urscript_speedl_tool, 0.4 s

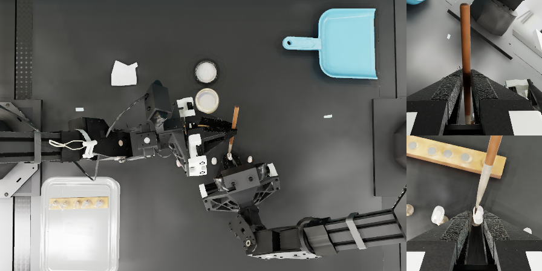R 45 764 -24, -21 68 71, 96 0 29, 10. L 43 679 33, 98 11 15, 19 -58 -79, 4. Camera 778, -1 100 3, 100 1 0

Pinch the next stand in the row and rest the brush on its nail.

speedl(in_tool([-0.001, 0.001, 0.002, 0.00, 0.00, -0.01]), a=5) # right
rq_move(232) # right
speedl(in_tool([-0.001, -0.003, 0.000, 0.00, 0.00, 0.00]), a=5) # left
rq_move(255) # left
